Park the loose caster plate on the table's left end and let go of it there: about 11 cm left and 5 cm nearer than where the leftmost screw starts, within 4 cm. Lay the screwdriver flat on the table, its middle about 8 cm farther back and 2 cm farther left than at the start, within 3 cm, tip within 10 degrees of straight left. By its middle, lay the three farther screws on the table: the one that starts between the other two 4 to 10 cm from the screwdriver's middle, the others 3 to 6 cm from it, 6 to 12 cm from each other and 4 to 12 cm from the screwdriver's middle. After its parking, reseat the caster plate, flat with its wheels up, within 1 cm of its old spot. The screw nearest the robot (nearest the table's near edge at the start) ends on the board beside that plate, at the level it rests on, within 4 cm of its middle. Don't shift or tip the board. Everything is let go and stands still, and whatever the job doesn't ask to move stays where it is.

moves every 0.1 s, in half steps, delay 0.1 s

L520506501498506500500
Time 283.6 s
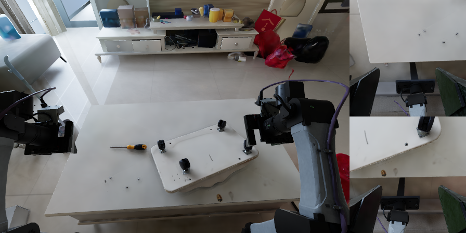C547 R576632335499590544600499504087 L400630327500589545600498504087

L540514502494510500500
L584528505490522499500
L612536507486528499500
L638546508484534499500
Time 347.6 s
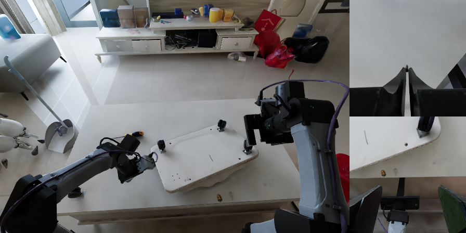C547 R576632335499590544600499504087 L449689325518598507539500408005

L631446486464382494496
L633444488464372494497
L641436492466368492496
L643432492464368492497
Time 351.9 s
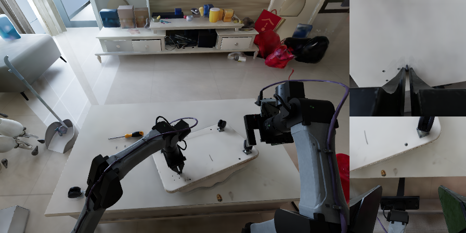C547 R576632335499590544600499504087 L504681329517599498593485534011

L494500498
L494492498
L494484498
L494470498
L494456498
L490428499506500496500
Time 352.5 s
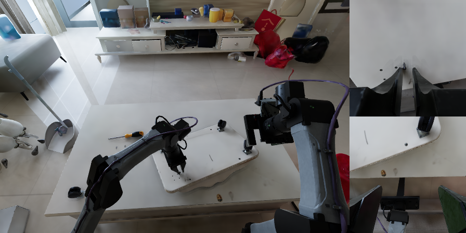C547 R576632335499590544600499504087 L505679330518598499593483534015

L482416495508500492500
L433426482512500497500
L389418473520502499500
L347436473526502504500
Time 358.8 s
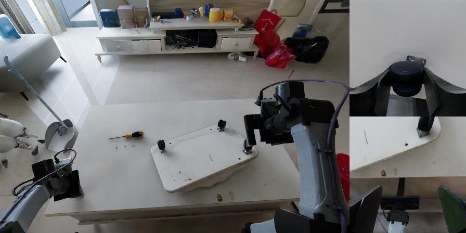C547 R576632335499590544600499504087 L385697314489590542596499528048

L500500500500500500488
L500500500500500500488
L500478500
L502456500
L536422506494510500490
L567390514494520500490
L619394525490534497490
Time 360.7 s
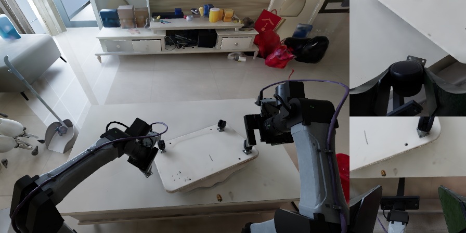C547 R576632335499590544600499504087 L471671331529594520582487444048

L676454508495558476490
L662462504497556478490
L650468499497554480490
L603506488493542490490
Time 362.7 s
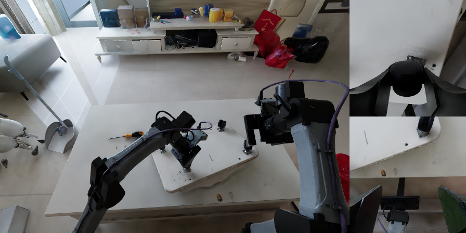C547 R576632335499590544600499504087 L512673335546589499548474416048

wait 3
L498504500
L498510500
L498516498
L498520498
L500516500
L502506504504498496490
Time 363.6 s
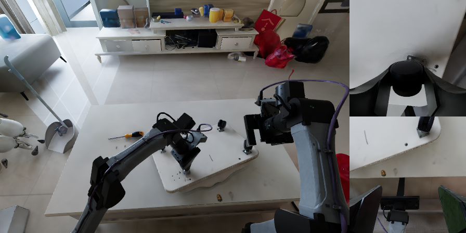C547 R576632335499590544600499504087 L511676334544590497549474417048

L504500506504498494490
L504498504506498494490
L502498504506498496490
L502498504506498496490
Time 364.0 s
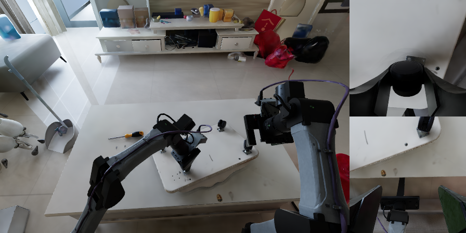C547 R576632335499590544600499504087 L512677334545589497548473417048

L500498506
L500498506
L500498506
L500498504
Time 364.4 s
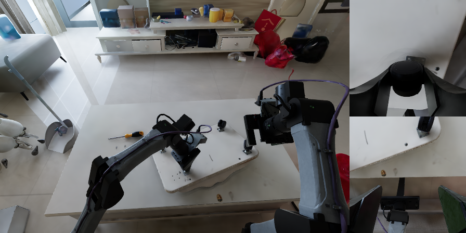C547 R576632335499590544600499504087 L512677334546589498548473417048

L500498506
L500498506
L500498506
hold
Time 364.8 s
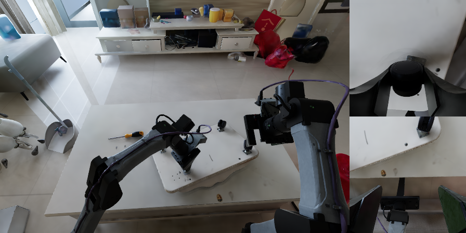C547 R576632335499590544600499504087 L512677335547588499548474416048

L496498500
L496498500
L496498500
L498498500500500502529
L498498498498500502529
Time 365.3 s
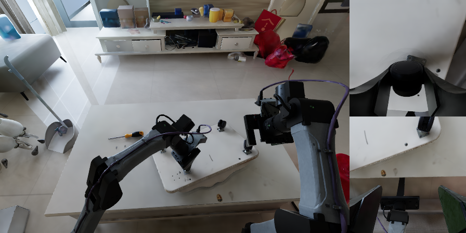C547 R576632335499590544600499504087 L512677335547588500548474416051

L500498498498500502522
L500496498
L500480498500500498500
L502464498500500496500
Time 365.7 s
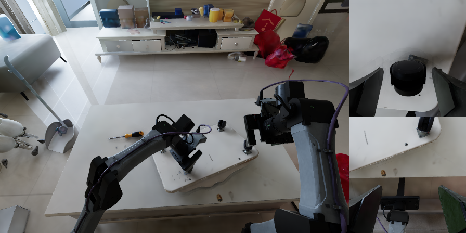C547 R576632335499590544600499504087 L512677335546589500549475416076

L504432498504500492500
L504404498507500488500
L502400496507500488500
L496408492505500488500
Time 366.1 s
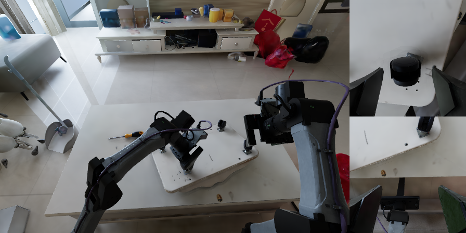C547 R576632335499590544600499504087 L513670336549587503548476415076

L493430488502502492500
L493446486
L495454486
L499464488
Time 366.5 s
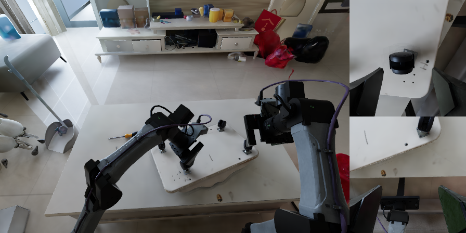C547 R576632335499590544600499504087 L513662336552585506547477415076

L497484488
L499488490
L498488492
L500486492
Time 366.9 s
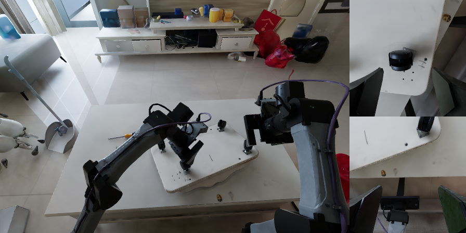C547 R576632335499590544600499504087 L512660336552585506547477415076

L502488492
L504490494
L504494494
L502496496
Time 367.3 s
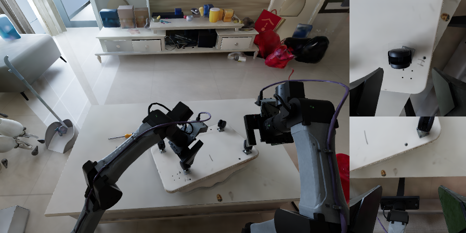C547 R576632335499590544600499504087 L512659335552585505547477415076

L502498498
hold
hold
hold
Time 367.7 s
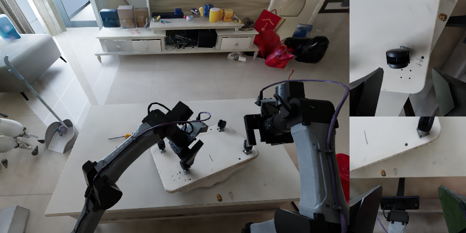C547 R576632335499590544600499504087 L512658335553585504546476415076

hold
hold
hold
hold
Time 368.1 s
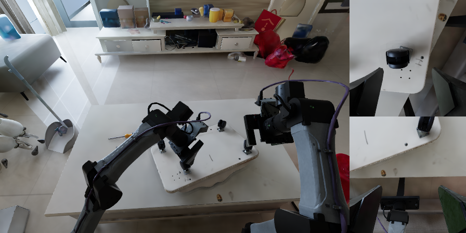C547 R576632335499590544600499504087 L512658335553585504546476415076

hold
hold
hold
hold
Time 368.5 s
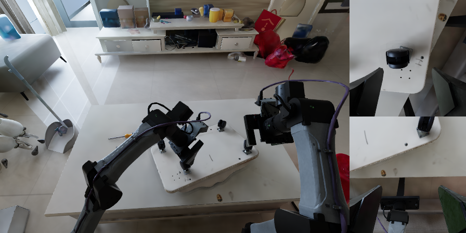C547 R576632335499590544600499504087 L512658335553585504546476415076

hold
hold
hold
hold
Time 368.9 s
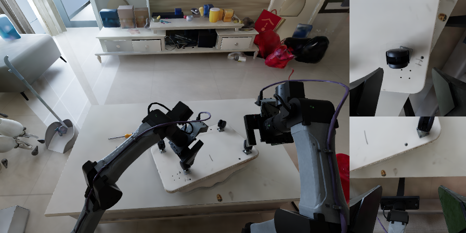C547 R576632335499590544600499504087 L512658335553585504546476415076

done
